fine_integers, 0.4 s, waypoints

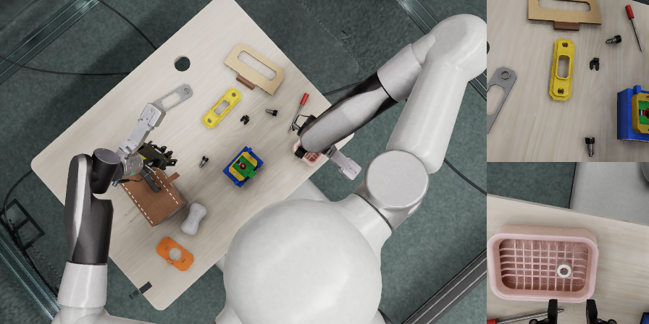R 160 -238 83, -3 -1 -100, -17 98 0, 28. L 395 60 190, -9 -46 -89, -96 -19 20, 14. Camera 182 -22 1421, 5 -4 -100, -67 -74 0
15974,-23822,8292,2730,-31042,44,2753,39450,6024,18984,21225,-16618,3000,1402

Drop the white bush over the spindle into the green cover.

15498,-24831,8131,2835,-31355,12,2654,39442,6030,18977,21218,-16608,2985,1368
